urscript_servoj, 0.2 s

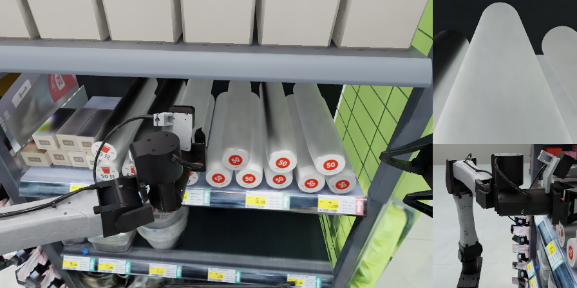R joints 7 52 67 4 -82 19, 146 -217 183, -1 100 4, 100 1 -1, 84. L joints -60 85 77 10 -59 0, 328 120 114, 100 -3 1, -3 -100 2, 50. Camera -175 17 469, 79 7 -61, 8 -100 0
servoj([0.1283, 0.8992, 1.1633, 0.0619, -1.4397, 0.3303]) # right
rq_move(38) # right
servoj([-1.0513, 1.4815, 1.3364, 0.1672, -1.0290, -0.0033]) # left
rq_move(126) # left

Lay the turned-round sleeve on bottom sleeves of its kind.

rq_move(36) # right
servoj([-1.0398, 1.5052, 1.2989, 0.1622, -1.0243, -0.0193]) # left
rq_move(178) # left
